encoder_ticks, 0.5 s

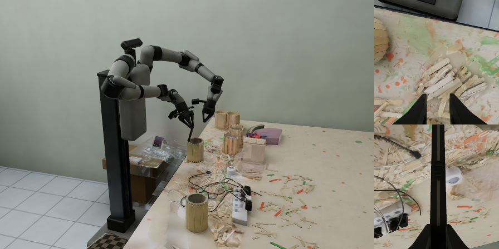R joints -57 67 -75 -146 -60 8 -72, 363 -79 239, 48 -1 -88, 32 93 16, 11. L joints -66 52 -71 -90 -7 -47 -80, 363 162 192, -30 -8 -95, -27 96 1, 17. Camera 909 -1657 857, -32 88 -34, 94 34 0
1399,2814,1199,388,1365,2141,1229,11,1297,2643,1241,1018,1970,1513,1141,17

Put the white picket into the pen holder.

1304,2632,1051,427,1180,2206,1120,0,1300,2707,1249,1042,1959,1437,1159,18
